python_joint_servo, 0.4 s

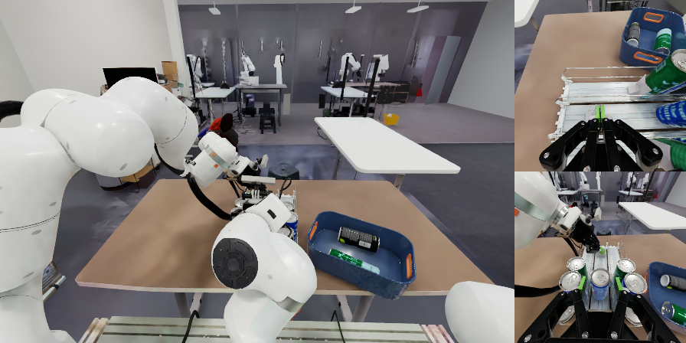R joints -21 -80 89 -142 36 151 54, 348 12 163, 89 -10 -44, -11 -99 0, 63. L joints -42 25 17 -106 -67 125 113, 552 -16 69, -8 -70 -71, -99 11 0, 1. Camera -155 7 569, 88 3 -47, 3 -100 -1
right.servo_j([-0.360, -1.391, 1.547, -2.482, 0.626, 2.630, 0.942])
right.gripper.move(0.063)
left.servo_j([-0.741, 0.443, 0.304, -1.850, -1.166, 2.183, 1.970])
left.gripper.move(0.001)

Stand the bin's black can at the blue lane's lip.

right.servo_j([-0.270, -1.428, 1.417, -2.519, 0.595, 2.433, 1.070])
left.gripper.move(0.000)
